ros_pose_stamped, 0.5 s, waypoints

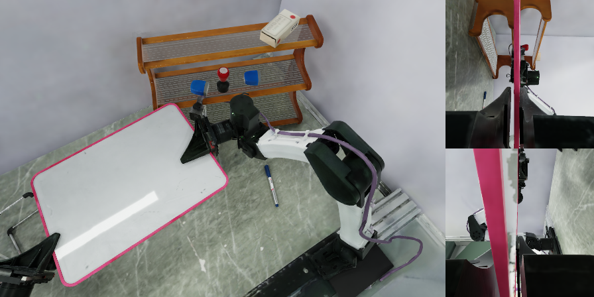R 409 -27 190, 15 99 -1, -2 -1 -100, 6. L 385 318 186, 79 -61 -1, 3 2 100, 5. Camera 153 10 767, 36 -21 -91, -51 -86 0
right_pose: {position: {x: 0.4087, y: -0.0273, z: 0.1899}, orientation: {x: -0.708, y: 0.061, z: -0.048, w: 0.702}}
right_gripper: {position: 0.0060}
left_pose: {position: {x: 0.3846, y: 0.3176, z: 0.1864}, orientation: {x: 0.634, y: 0.324, z: 0.300, w: 0.635}}
left_gripper: {position: 0.0048}

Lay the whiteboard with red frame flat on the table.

right_pose: {position: {x: 0.3093, y: -0.0706, z: 0.1303}, orientation: {x: -0.716, y: 0.168, z: 0.002, w: 0.678}}
right_gripper: {position: 0.0000}
left_pose: {position: {x: 0.3101, y: 0.2743, z: 0.1214}, orientation: {x: 0.666, y: 0.374, z: 0.193, w: 0.616}}
left_gripper: {position: 0.0000}
